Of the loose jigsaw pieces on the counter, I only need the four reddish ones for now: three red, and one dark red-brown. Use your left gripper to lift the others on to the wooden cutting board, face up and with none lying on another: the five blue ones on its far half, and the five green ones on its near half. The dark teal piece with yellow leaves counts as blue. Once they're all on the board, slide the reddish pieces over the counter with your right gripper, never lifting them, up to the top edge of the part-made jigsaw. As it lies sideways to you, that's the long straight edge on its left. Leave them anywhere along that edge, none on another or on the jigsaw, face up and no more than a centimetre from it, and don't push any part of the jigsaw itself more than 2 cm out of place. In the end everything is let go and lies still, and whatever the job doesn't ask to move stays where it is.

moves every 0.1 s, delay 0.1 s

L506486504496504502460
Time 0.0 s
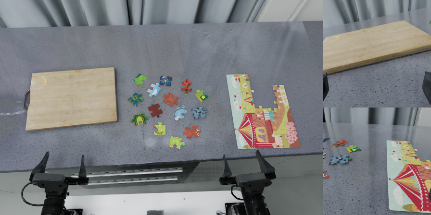C566 R569699299491513599599491510105 L426703296499516599599515498104

L512473507491507503460
L518465512488510505471
L521463515487512505490
L523470518486513506500
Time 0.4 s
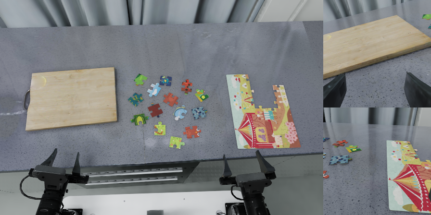C566 R569699299491513599599491510105 L430697299507530595598517488062

L525476520485514506500
L528478522485515506500
L532478522485516505500
L535479523486518504500
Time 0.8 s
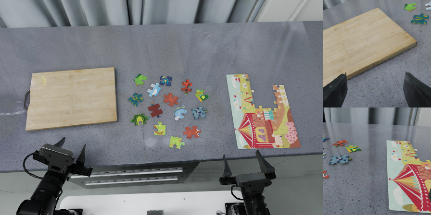C566 R569699299491513599599491510105 L437692305517549586593521470062

L537480524487518504500
L538484523488518504500
L539486522489517504500
L541489522489517503500
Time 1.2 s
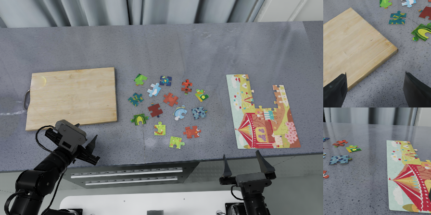C566 R569699299491513599599491510105 L447689314528563572585520451062

L543490521489518503500
L532491513493513501500
L533493510493514501500
L537494511492515501500
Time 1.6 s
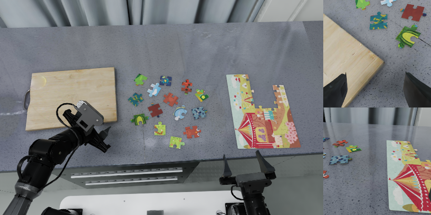C566 R569699299491513599599491510105 L456690322534573559575517436062

L531492507494512500500
L534494505493513499500
L538495506492515499500
L533493503494513499500
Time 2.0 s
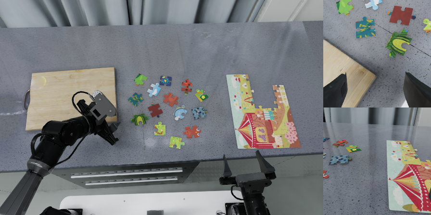C566 R569699299491513599599491510105 L465693328538579547566513426062

L534495501494514499500
L535495499493514499500
L533494498494513498500
L530494495494512498500
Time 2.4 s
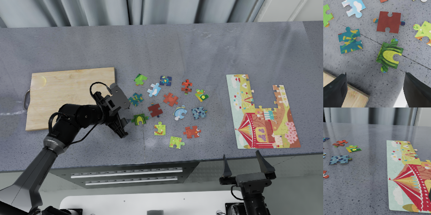C566 R569699299491513599599491510105 L474697332541584536556508417062

L526492493495511497500
L524490491496510497500
L521488490497509497500
L519486489497508497500
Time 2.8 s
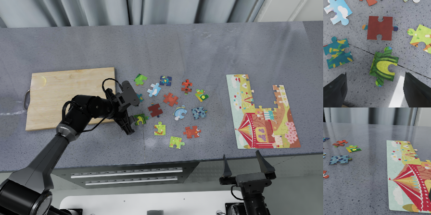C566 R569699299491513599599491510105 L479701334542586529549505413062

L517485488497507496500
L516484488497506496500
L516483487497506496500
L513481487498505496500
